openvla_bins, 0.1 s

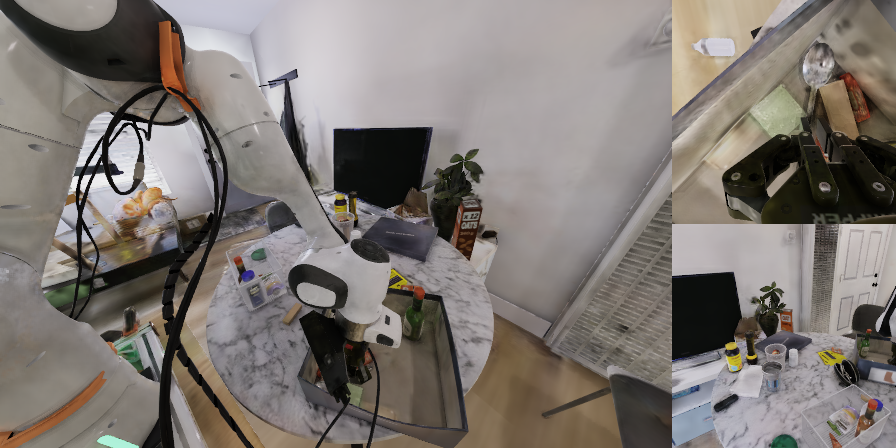R 23 356 473, -10 91 40, -46 -40 79, 15. Camera 567, -8 -88 -47

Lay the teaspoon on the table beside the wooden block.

129 128 129 128 132 130 44
